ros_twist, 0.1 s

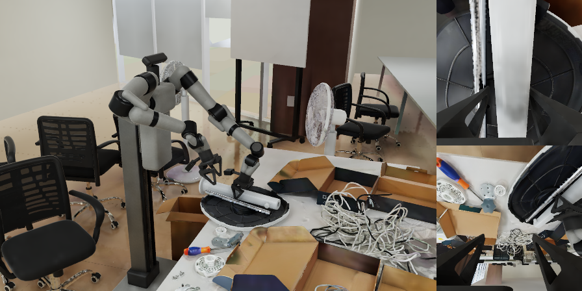R 377 -196 252, 42 4 -91, -9 100 0, 89. L 407 51 58, -25 6 -97, 22 98 1, 69. Camera 914 -1655 968, -32 88 -34, 94 34 0

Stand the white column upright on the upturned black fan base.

right_twist: {linear: {x: 0.000, y: 0.000, z: 0.000}, angular: {x: 0.00, y: 0.00, z: 0.00}}
right_gripper: {position: 0.089}
left_twist: {linear: {x: 0.000, y: 0.000, z: 0.000}, angular: {x: 0.00, y: 0.00, z: 0.00}}
left_gripper: {position: 0.066}
